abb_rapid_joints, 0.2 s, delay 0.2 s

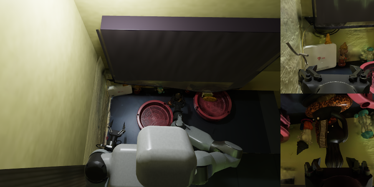R joints -48 39 -35 100 -123 -16 -56, 526 -254 200, 92 -14 -37, 15 99 0, 71. L joints 112 -78 -31 -109 -4 -17 3, 298 208 204, 95 -16 -26, -16 -99 -1, 89. Camera 18 21 1540, 36 2 -93, 3 -100 -1
T_ROB_R: MoveAbsJ [-47.8,39.1,-35.3,100.1,-122.9,-16.4,-56.2], vmax, fine, tool0;
T_ROB_R: g_MoveTo 71.0;
T_ROB_L: MoveAbsJ [111.6,-78.2,-30.9,-108.7,-4.4,-17.1,3.0], vmax, fine, tool0;
T_ROB_L: g_MoveTo 89.3;

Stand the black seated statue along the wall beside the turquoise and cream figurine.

T_ROB_R: MoveAbsJ [-48.5,37.0,-36.0,98.7,-123.4,-18.8,-51.3], vmax, fine, tool0;
T_ROB_R: g_MoveTo 71.9;
T_ROB_L: g_MoveTo 89.4;
